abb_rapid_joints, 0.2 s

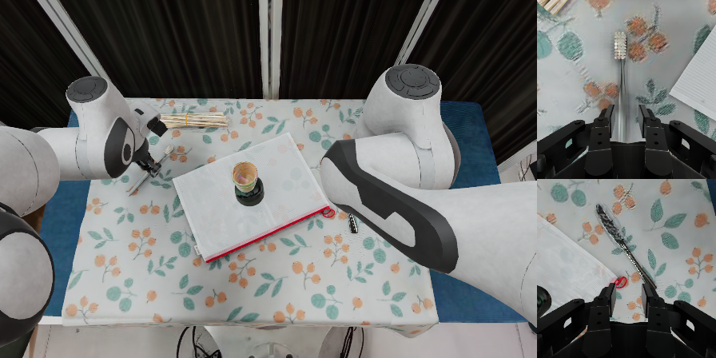R joints 14 3 -3 -135 0 137 -7, 495 -151 167, 0 -1 -100, -44 -90 1, 30. L joints 24 29 -14 -121 11 147 -7, 566 348 36, -2 -1 -100, -58 -81 2, 28. Camera 200 31 873, 38 1 -93, 2 -100 0
T_ROB_R: MoveAbsJ [13.9,2.7,-2.7,-134.7,0.0,137.2,-7.4], vmax, fine, tool0;
T_ROB_R: g_MoveTo 29.5;
T_ROB_L: MoveAbsJ [24.2,29.0,-13.8,-120.6,11.1,147.3,-6.9], vmax, fine, tool0;
T_ROB_L: g_MoveTo 27.9;

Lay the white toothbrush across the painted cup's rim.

T_ROB_R: g_MoveTo 29.6;
T_ROB_L: MoveAbsJ [23.0,30.5,-12.5,-120.3,12.9,149.7,-7.7], vmax, fine, tool0;
T_ROB_L: g_MoveTo 27.7;
